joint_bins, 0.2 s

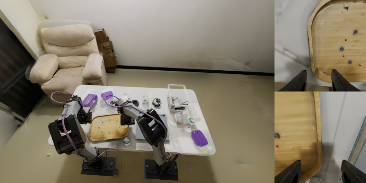R joints 42 112 78 -56 0 34, 262 34 62, -1 -1 -100, 13 -99 1, 49. L joints 29 93 64 -62 1 18, 239 328 102, -1 -3 -100, 20 -98 3, 31. Camera -83 -49 875, 64 3 -77, 5 -100 1

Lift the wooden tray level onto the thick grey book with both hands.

127 132 125 134 128 127 117 128 137 114 150 127 128 85
